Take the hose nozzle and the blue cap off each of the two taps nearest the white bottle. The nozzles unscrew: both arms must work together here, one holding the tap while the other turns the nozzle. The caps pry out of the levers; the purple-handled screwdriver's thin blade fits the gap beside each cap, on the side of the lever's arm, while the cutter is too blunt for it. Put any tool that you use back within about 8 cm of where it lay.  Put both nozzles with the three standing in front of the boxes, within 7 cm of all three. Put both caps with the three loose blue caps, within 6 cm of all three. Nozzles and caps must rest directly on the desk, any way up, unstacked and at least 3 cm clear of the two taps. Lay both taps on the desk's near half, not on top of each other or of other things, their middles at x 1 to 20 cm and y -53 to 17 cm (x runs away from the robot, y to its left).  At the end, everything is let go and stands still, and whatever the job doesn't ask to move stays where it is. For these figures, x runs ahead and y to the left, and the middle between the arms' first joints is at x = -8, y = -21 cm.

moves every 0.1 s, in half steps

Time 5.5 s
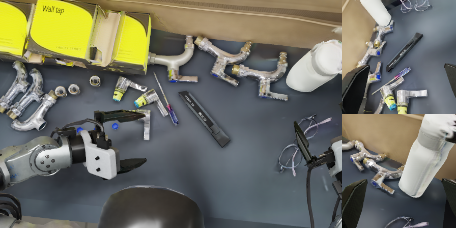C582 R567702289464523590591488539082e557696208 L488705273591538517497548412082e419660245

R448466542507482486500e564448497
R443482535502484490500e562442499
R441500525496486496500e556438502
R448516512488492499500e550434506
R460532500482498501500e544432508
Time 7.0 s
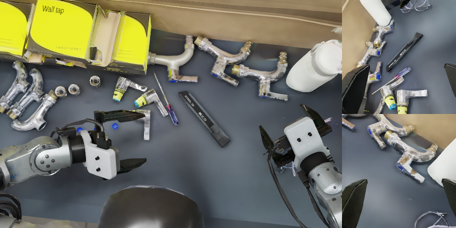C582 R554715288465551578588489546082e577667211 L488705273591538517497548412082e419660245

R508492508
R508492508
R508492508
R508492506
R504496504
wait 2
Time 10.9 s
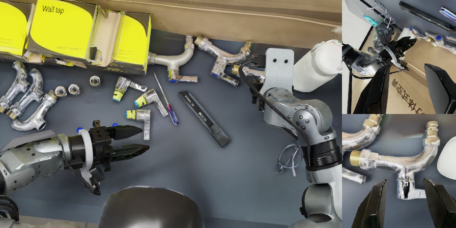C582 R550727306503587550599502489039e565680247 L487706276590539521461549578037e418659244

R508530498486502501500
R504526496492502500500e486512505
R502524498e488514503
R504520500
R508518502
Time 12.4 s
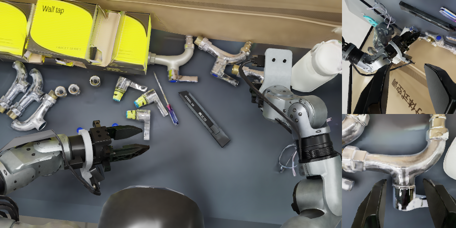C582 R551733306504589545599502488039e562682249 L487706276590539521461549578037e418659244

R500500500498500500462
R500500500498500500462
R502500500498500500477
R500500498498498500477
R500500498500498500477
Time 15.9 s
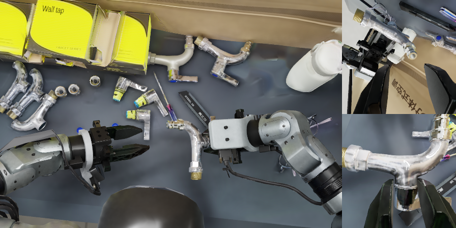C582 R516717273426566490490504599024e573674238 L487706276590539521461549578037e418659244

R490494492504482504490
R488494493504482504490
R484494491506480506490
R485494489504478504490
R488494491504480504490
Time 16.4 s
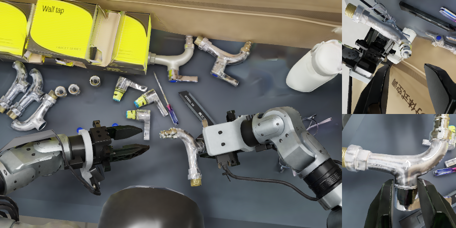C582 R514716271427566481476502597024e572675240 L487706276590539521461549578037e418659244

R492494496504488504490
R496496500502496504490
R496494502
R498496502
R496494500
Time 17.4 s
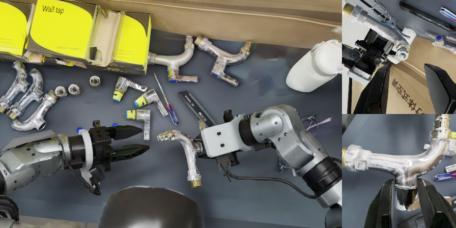C582 R513716271427564479473501596024e571675241 L487706276590539521461549578037e418660244

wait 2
L518504499500496508500
L534508499501492514500
L532506497501494512500
L526508503502496506500
L522510507
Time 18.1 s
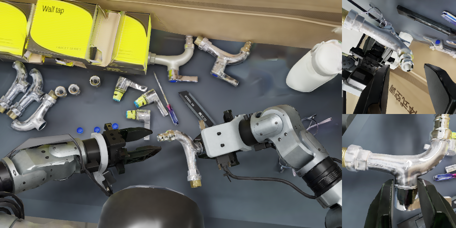C582 R513716271426564479473501596024e571675240 L493707275586544524455546577037e419662246

L524510509
L510508510
L508506508
L508506506
L512506505
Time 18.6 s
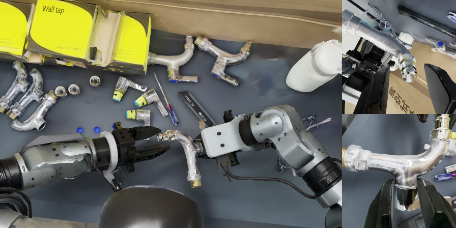C582 R513716271426564479473501596024e571675240 L496709276586544525455546576037e421666249

L512506507
L512506507
L510506506
L506504504
hold
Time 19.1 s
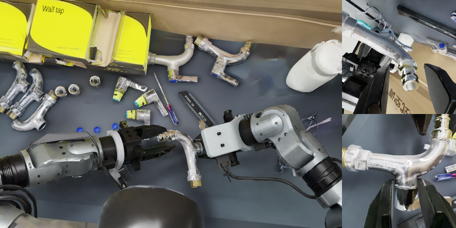C582 R513716271426564479473501596024e571675240 L498710277586544525455546576037e422669251

hold
hold
hold
hold
L500500500500502500464
L500498500500500500464
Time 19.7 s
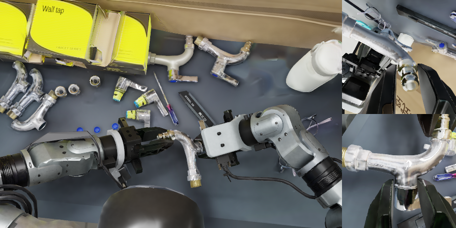C582 R513716271426564479473501596024e571675240 L498710277586544525455545577021e422669251

L500498500500500500479
L500500500500500500480
L498500500500500500480
L498500500500500500480
L498500500458480490490
L498500500417460478490
L498498502389444471490
L498498502383442469490
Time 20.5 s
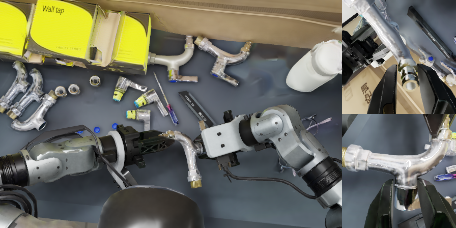C582 R513716270427564478473501596024e571675240 L498710276587545523450578537021e422669251

L498500502381440469490
L496500504380440467490
L496500504381440469490
L496500504381440469490
L496500504379440469490
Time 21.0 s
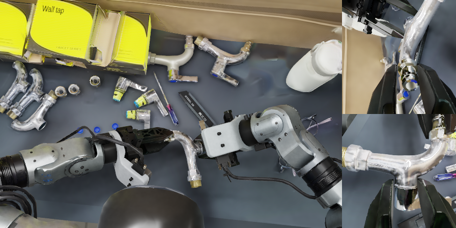C582 R513716271427564479473501596024e571675240 L499710274587544521475578443021e422669250

L496502502379440469490
L492498500421460479490
L488496499462480492490
L488496497490494498490
L492500498
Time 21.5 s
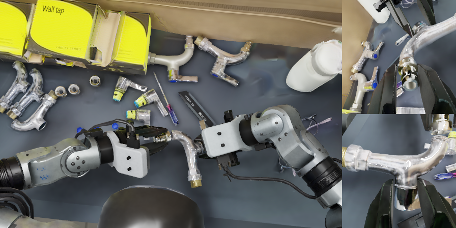C582 R513716271427565479473501596024e571675240 L498708274587544521498547412021e421668249

hold
hold
hold
hold
L472494501500504506490
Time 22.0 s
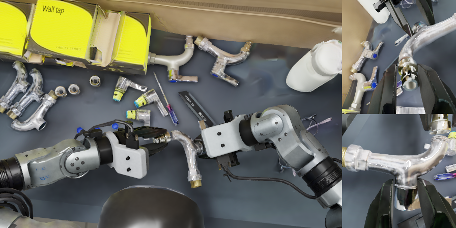C582 R513716271427564479473501596024e571675240 L497708274587544521498547412021e420667248

L446488498501508512490
L440494505503516522490
L452504512505522528490
R480508491500512490490 L455512520505526534490
R459516482499526480490 L449518524506526538490
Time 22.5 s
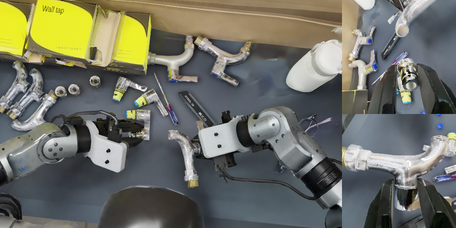C582 R511716270427566482477501597024e571676241 L485709276579560511476546415021e419660246

R447524472497534474490 L447520524508526540490
R447530470497536470490 L447520526508526542490
R449532468497536470490 L449520526508526540490
R454534466497538468490 L447520528508526540490
R461534468497538466490 L445520528508524540490
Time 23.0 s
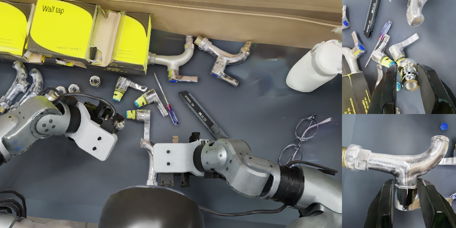C582 R495721264437578498502504600024e561683248 L474713281559581500447539424021e420660249

R465534470496538464490 L447518528508526540490
R475540481499536466490 L445518528508526542490
R485550467491528468490 L445518530510526542490
R487546469491516482490 L443518531510524542490
R501542484495506488490 L443520529508524540490
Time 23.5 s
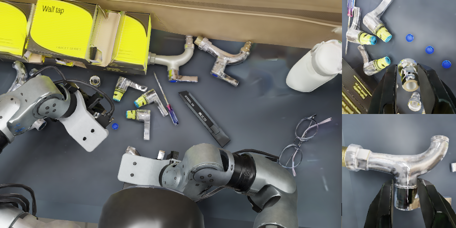C582 R488727260452587509524503597024e544690253 L464716286535594496426525438021e422662253

R506532498500500494490e514488505 L447518526508524538490
R500522500e515480513 L453514524507520534490
R498516494 L461510522505516528490
R496512490 L475506515505510518490
R498508496 L479504513503508514490
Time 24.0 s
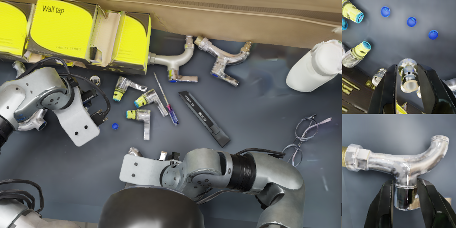C582 R489732259454588509524503597024e546688255 L455719290512599496413509451021e425663257

R500506498e507482514 L481502513505508514490
R502506498e507478518 L483502515505508514490
R500506494 L485502513505508512490
R498508490 L485502513503508512490
R500504496 L485502513503508512490
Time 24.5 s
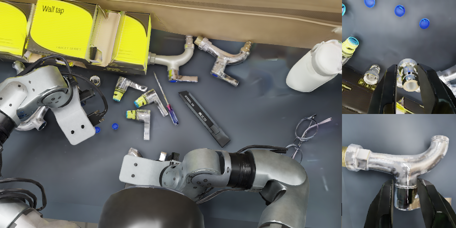C582 R489732259454588508524503597024e547686256 L452720292504600497410502456021e426663258

R502504502 L487502513505506512490
Re502486510 L490500510504504508490
Re502486510 L494498508
L498496508
R500500496 L500496508
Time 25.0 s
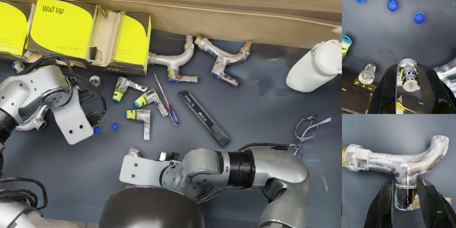C582 R489733259454589509524503597024e547684257 L451721292500600498409499458021e426664258

L500496508
L500496508
L500496504
hold
hold
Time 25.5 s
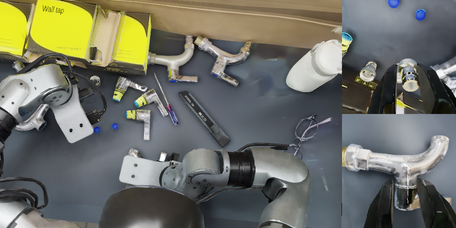C582 R489733259454588508524503597024e547684257 L451721293499600499409499458021e426663259

hold
R502500502502500500514
R502500502502502500511
R500500500502500500509
hold
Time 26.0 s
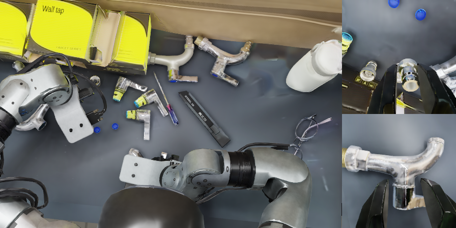C582 R489732260454588510525502597034e548684258 L451720293499600499409499458021e426663259

hold
hold
R502472498 L498514500
R502442500500502500500 L496528498
R500442500 L496528498
R504456510502512508500 L496530498
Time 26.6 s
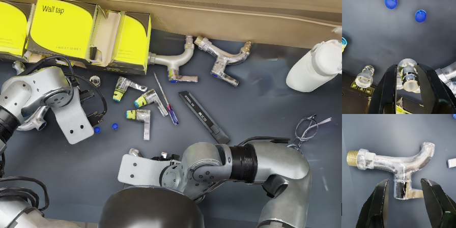C582 R489725260454588511525501597034e548682259 L450724293499600499409499459021e426665259

R513468525509524514500e536484492 L498534500
R514478537515534521500e547498478 L498534498
R512488540517536523500 L496530498
R510494544519536523500 L496522498
R512492550521536521500 L498518498
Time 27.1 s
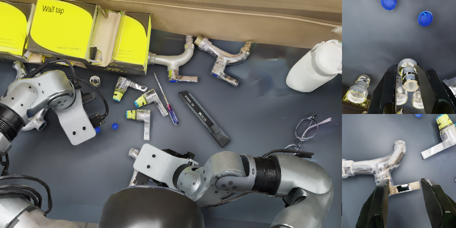C582 R493723266448580530548498588034e556683253 L450729293499600499409499459021e427667260

R514492549521536521500 L498512498
R516494549523536521500 L498510498
R516494551523536521500 L498508498
R516492551523534521500 L500506496
R516490551523534521500 L500506496
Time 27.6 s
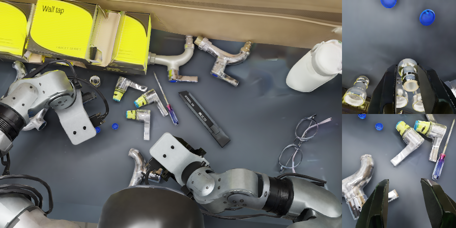C582 R497724275449567553570497571034e562688242 L450730293499600499409499458021e428668260

R518492549523536521500 L498506496
R518494547521534519500 L498504496
R518494541519530515500
R513494533517524513500
R509494522510514508500
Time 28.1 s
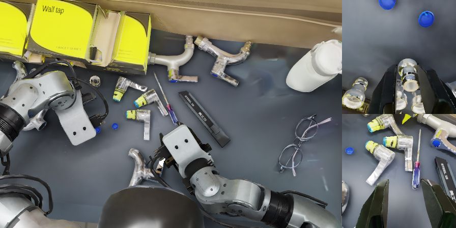C582 R500723283455554571584499554034e562691235 L450731293499600499409498458021e428668260

R509496518508512506500
R507498514508510506500
R509498516508514508500
R509498518508514508500
R509498516508512508500
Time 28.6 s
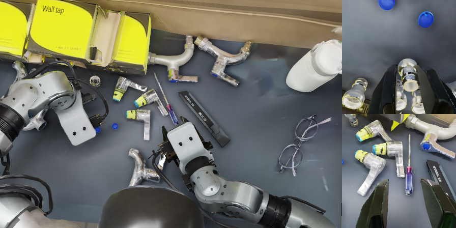C582 R502724286460549577589501546034e562693233 L450731293499600499409498458021e428668260

R509498514508510506500
R504496508506506504500
R500496504
hold
hold
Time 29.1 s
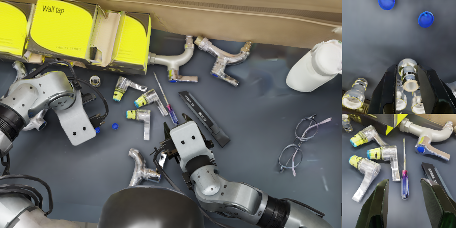C582 R503723287461546580590502543034e561693232 L450731293499600499409498458021e428668260

hold
R500498500500500500486 L500500500500500500514
R500498500500500500486 L500500500500500500506
R500500500500500500492
hold
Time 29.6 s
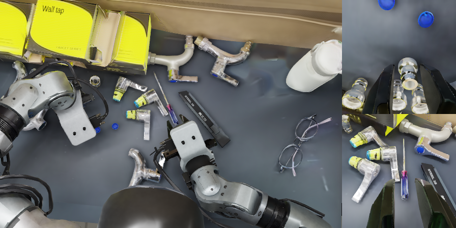C582 R503723287461546580590502543021e561693232 L450731293499600499409498458027e427667260

hold
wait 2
R498514504 L500470500
R498530508500504500500 L500440500
R500532510 L506436500
R500534508 L523444485496490492500
